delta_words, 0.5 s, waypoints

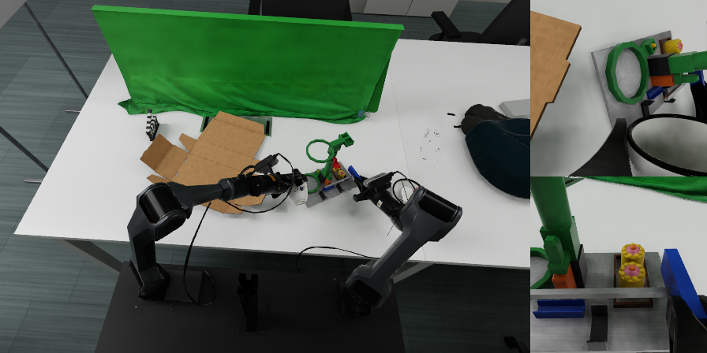R 362 884 535, -38 38 84, 91 -1 41, 11. L 116 825 482, 66 64 40, 68 -73 5, 76. Camera 934, 2 85 52, 100 -2 0

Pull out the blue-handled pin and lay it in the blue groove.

R right 0 close 11 L right 40 up 3 near 30 tipaway 35 cw 16 tipleft 6 close 41
